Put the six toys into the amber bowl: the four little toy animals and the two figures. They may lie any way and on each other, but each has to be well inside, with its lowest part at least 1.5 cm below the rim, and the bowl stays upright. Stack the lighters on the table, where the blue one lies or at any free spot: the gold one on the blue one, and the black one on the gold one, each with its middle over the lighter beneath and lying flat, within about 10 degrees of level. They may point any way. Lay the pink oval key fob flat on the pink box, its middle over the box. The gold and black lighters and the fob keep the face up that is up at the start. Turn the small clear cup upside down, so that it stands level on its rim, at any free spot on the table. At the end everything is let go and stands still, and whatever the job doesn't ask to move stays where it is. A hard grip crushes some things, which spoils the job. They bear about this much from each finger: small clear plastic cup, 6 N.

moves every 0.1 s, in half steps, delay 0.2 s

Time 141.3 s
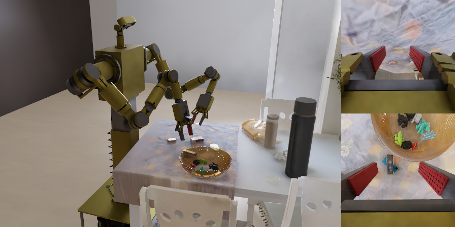C520 R523686661523596481446496416082e462647635 L540702756460581457576503435052e510662810

L449502436517528483500e504488471
L446502439515528482500e504488469
L445502441512528481500e499488468
L442504445511528479500e499488468
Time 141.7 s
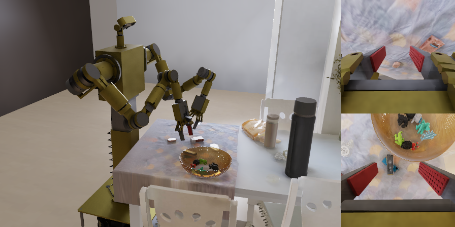C520 R523686661523596481446496416082e462647635 L530703742464590476561504421052e511660804

L439504450510526479500e497488469
L441504455508524480500e495488470
L443506461508524480500e495488470
L447506466506522483500e494488472
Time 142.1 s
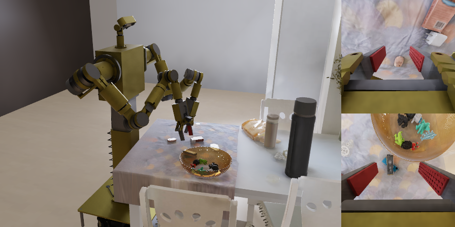C520 R523686661523596481446496416082e462647635 L517704731475596489545502411052e510657798

L451504471503518486500e494490477
L458502479502514487500e495492481
L467502484502514489500e495494485
L476502487502510493500e495494487
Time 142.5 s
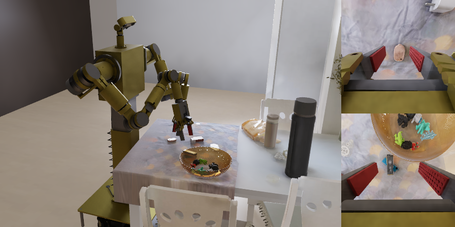C520 R523686661523596481446496416082e462647635 L507705725485599496533501406052e509655793

L486500490501504496500e497498492
L494500496e499500498
hold
hold
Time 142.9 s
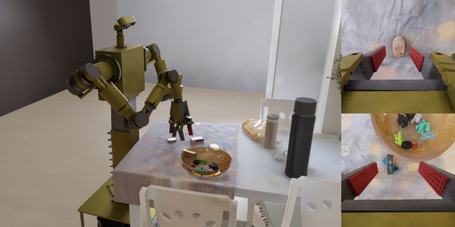C520 R523686661523596481446496416082e462647635 L503705723488599497528501404052e509655791

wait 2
L499508498
L497518497
L497524497
L497524499
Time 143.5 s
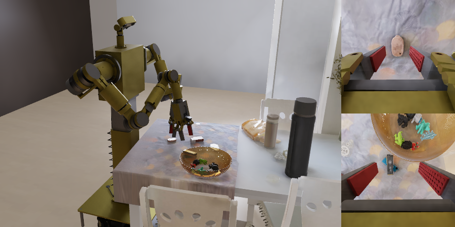C520 R523686661523596481446496416082e462647635 L503707722488599496529500404052e508655791

L498522501
L498522501
L498516501500502500490
L498512501500502500490
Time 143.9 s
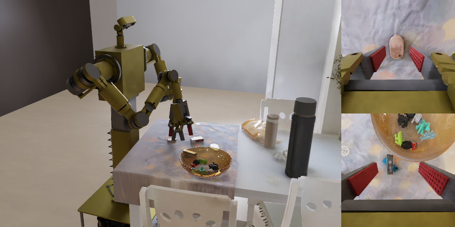C520 R523686661523596481446496416082e462647635 L502712722488599496529500404052e508656792

L500506500500500500484
L500502500500500500492
L500500500500500500495
hold
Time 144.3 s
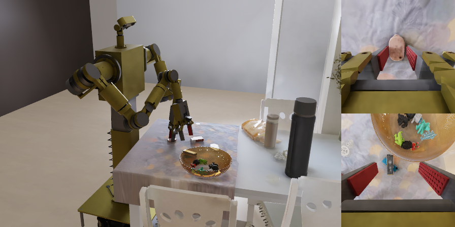C520 R523686661523596481446496416082e462647635 L502713722488599497528500404032e507657793

hold
hold
L500500500500500500494
L500500500500500500494
L500500500500500500495
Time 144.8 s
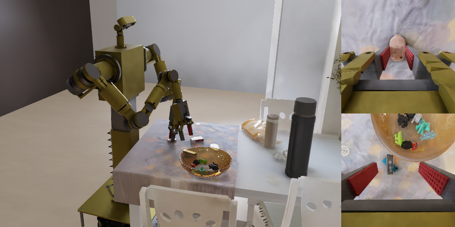C520 R523686661523596481446496416082e462647635 L502713722488599497528500404032e507657793

L500500500500500500505
hold
L498486501
L500474500
L515454499500512500500
